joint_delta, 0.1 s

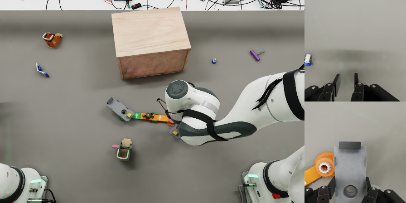R joints 51 7 7 -141 -8 139 103, 234 -161 70, -3 -17 -98, -61 -78 15, 57. L joints -5 3 37 -145 -1 140 26, 359 754 96, -12 -4 -99, 12 -99 3, 30. Camera -60 -3 1028, 40 -3 -92, -3 -100 2

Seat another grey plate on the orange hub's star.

R500498500496500502500460 L539563501572429460620501
